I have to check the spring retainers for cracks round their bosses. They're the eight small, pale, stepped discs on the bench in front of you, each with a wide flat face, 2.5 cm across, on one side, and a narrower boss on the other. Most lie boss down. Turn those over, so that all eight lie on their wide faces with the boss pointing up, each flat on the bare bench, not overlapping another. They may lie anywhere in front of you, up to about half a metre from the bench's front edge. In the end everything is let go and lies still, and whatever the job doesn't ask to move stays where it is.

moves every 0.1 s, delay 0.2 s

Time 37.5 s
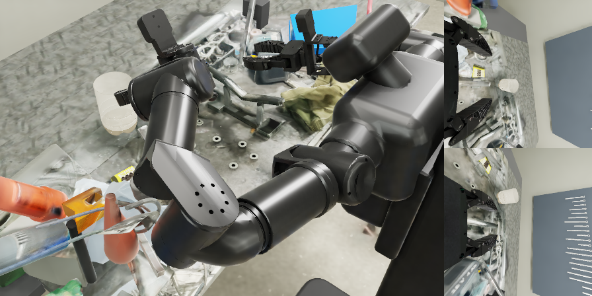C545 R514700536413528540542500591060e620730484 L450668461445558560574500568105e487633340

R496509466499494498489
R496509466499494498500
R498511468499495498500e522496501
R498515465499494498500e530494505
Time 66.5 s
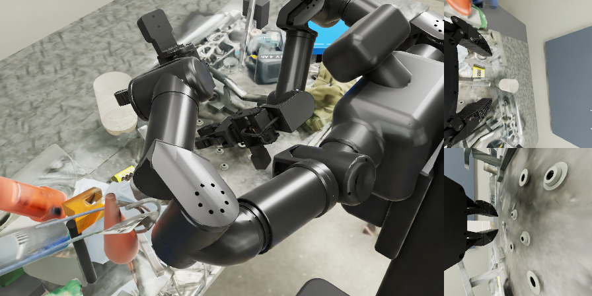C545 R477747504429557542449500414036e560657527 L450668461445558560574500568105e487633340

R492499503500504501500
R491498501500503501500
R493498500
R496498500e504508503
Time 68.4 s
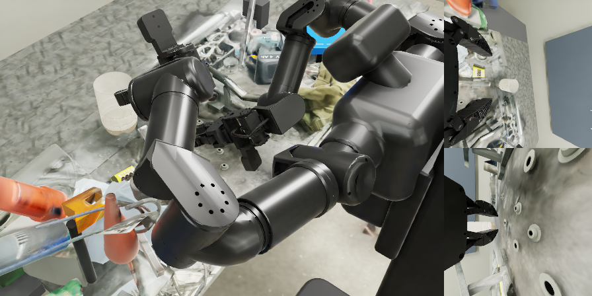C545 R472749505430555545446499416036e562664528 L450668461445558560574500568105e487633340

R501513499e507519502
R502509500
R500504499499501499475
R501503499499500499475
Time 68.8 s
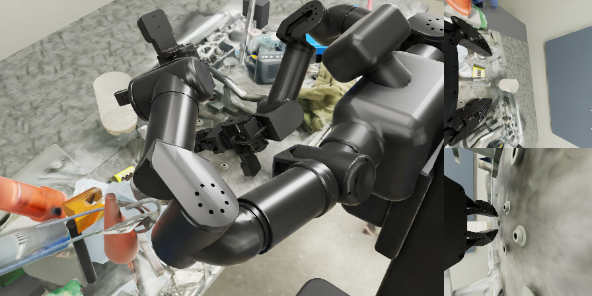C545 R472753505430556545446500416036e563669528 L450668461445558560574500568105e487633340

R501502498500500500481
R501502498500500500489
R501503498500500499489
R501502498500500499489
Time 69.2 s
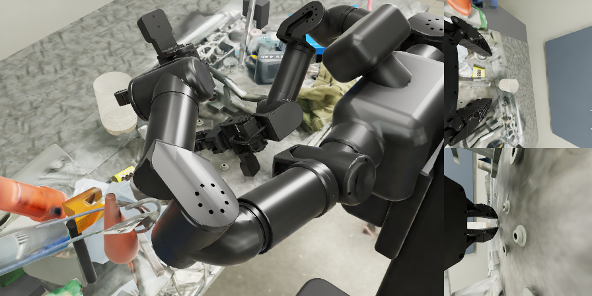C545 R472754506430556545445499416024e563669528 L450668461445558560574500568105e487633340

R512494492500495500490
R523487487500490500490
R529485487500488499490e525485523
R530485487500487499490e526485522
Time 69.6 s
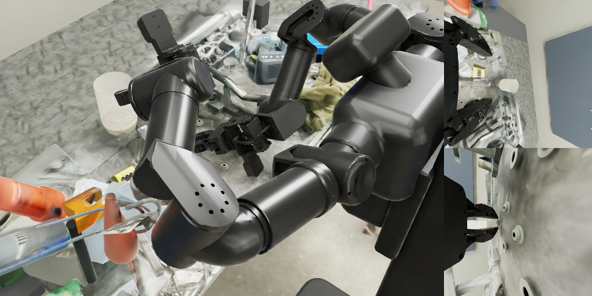C545 R476751502427556540451499413024e566667531 L450668461445558560574500568105e487633340

R525488489499490500490
R526493488500489500490
R530498485500487500490
R525501490500490499490
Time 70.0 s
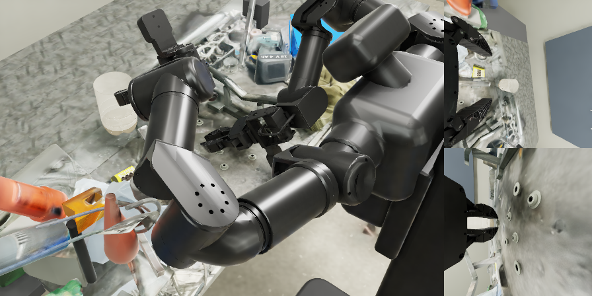C545 R487747497421556527467499405024e574662538 L450668461445558560574500568105e487633340

R522501492500492499490
R520499491500492500490
R521501492500492500490
R516500494500493500490
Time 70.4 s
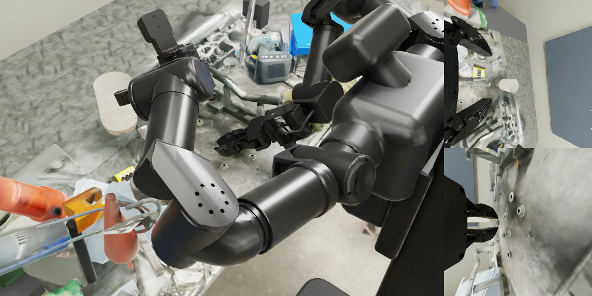C545 R497747492419556515481499402024e580659541 L450668461445558560574500568105e487633340

R511500497500496500490
R508499498501497500490
R508500497500497500490
R507499497500497500490
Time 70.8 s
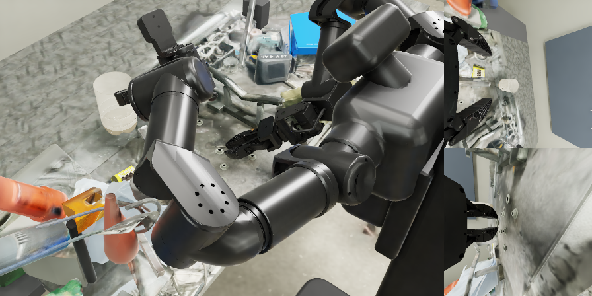C545 R502747490418556509489499401024e584658543 L450668461445558560574500568105e487633340

R507500498500498500490
R507499497500497500490
R508500497500497500490
R505499498
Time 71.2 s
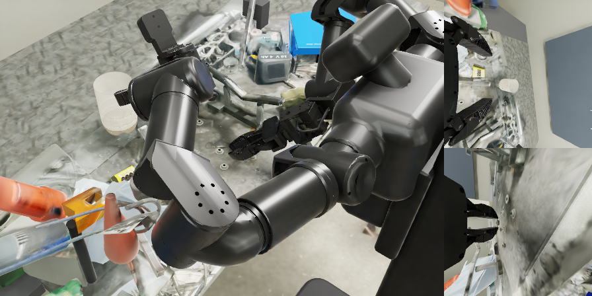C545 R504747488418556505493499400024e585657544 L450668461445558560574500568105e487633340

R503500499
hold
hold
hold
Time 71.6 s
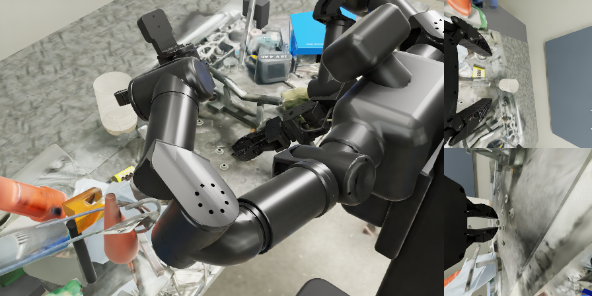C545 R506747488417556504494499400024e588659544 L450668461445558560574500568105e487633340

R500499501482512501490
R500499500464524502490
R502501499458528502490
R502502498458528502490
R501501499457529503490
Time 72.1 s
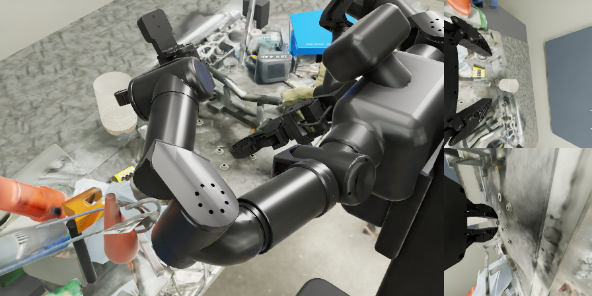C545 R505747488417556504469460414024e595668545 L450668461445558560574500568105e487633340

R501500498457529503490
R501500497457529503490
R500498497458529503490
R500497498458529503490
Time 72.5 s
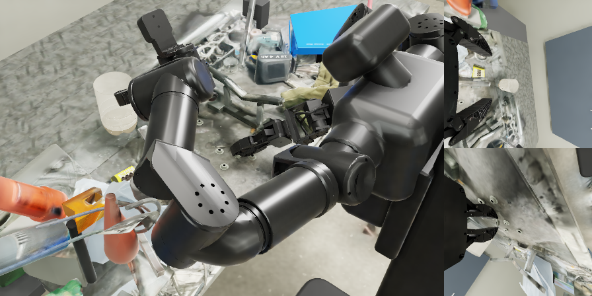C545 R506747488417556504445421471024e606685542 L450668461445558560574500568105e487633340

R499496500457529504490
R499496502457530504490
R499496504457530503490
R499497503457530503490
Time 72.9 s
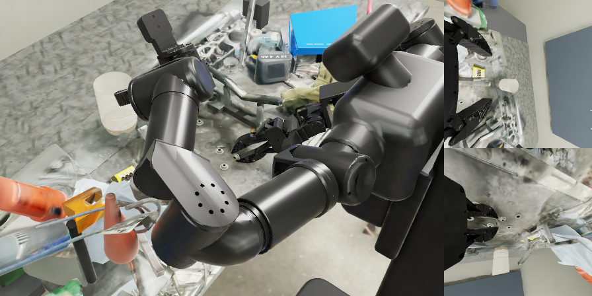C545 R506748487417556504451425544024e620702531 L450668461445558560574500568105e487633340

R500498505457531503490
R501499506457531503490
R502500507457531502490
R502508507471521505490
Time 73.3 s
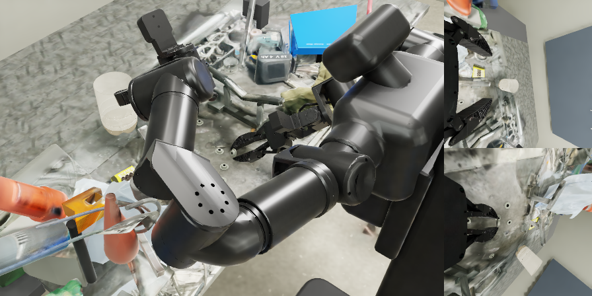C545 R505746486417555503482468593024e634718508 L450668461445558560574500568105e487633340

R502514507486512508490
R505519503493506505490
R504515501496503504490
R502510502497502505490
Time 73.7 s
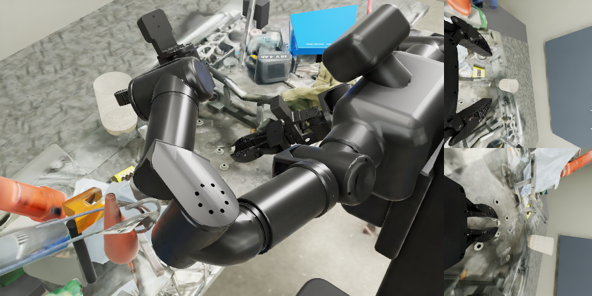C545 R505749488413548505503496600024e643724487 L450668461445558560574500568105e487633340

R502512501498502505490
R502511502498501504490
R503510500
R502508501500501501490
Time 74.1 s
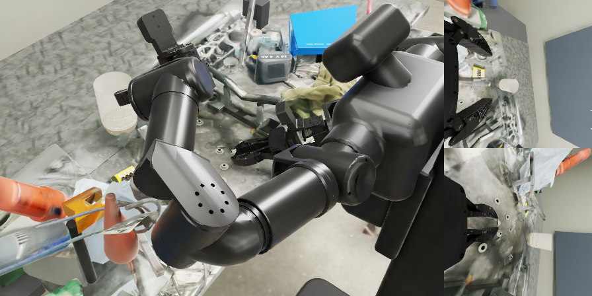C545 R505752488409541505505500600024e648722484 L450668461445558560574500568105e487633340

R501505501500501501514
R502506500500500499514
R501503500500500499511
R500502500500500500505
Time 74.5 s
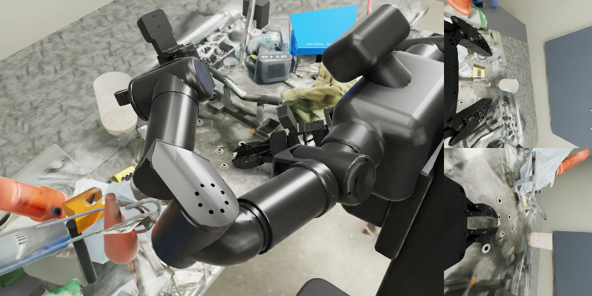C545 R506754488408540505506500600032e649721483 L450668461445558560574500568105e487633340

hold
R501502500
R501502500
hold
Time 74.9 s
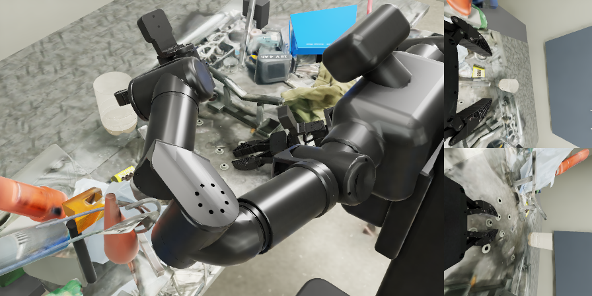C545 R506754488408540505506500600036e649721483 L450668461445558560574500568105e487633340

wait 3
R497492499
R493483498
R478480496500502500500
R466480494500504502500
R464482493500503503500
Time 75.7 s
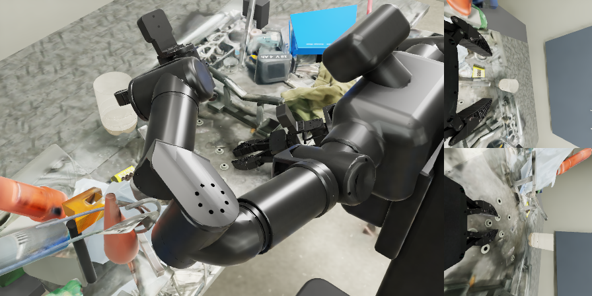C545 R503752488410543507507500600036e645723483 L450668461445558560574500568105e487633340

R475488495
R479491497500502502500
R480494498
R481495496500502501500e480504507
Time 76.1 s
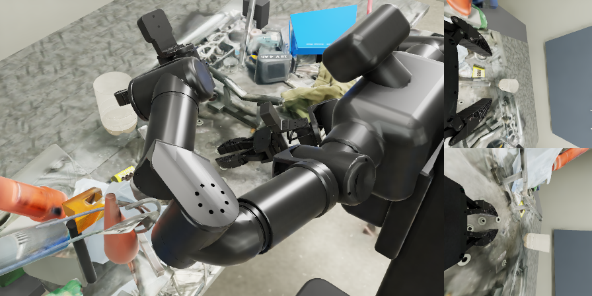C545 R493748486409541510511500599036e634728481 L450668461445558560574500568105e487633340

R485494498e483503511
R487494497
R489495498500501501500
R490495498
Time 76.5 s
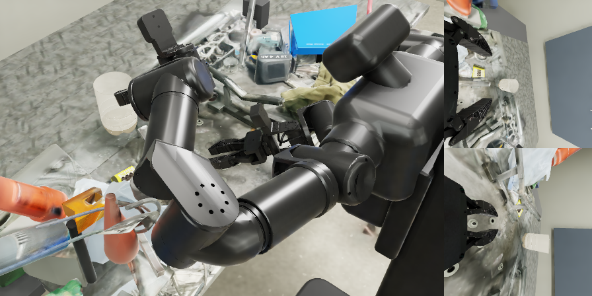C545 R487748484410541511512500599036e628729481 L450668461445558560574500568105e487633340

R490495498e490501509
R490495500e490500512
R491494500501501501500
R494494499
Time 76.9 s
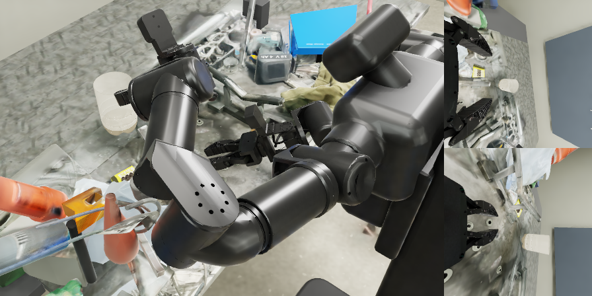C545 R484748484410541512514500599036e625730482 L450668461445558560574500568105e487633340

R497495498
R498495500
R498495501
R498496500
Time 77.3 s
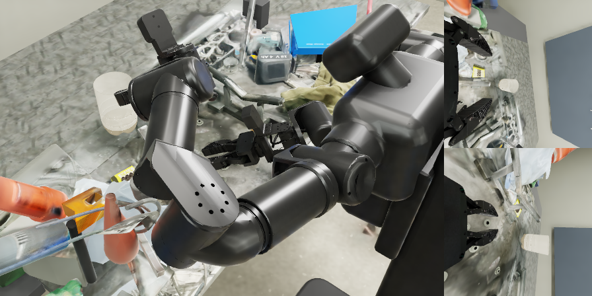C545 R483748483410541513514500599036e623730483 L450668461445558560574500568105e487633340

R498495500
R498496500
R499497500
R499498500
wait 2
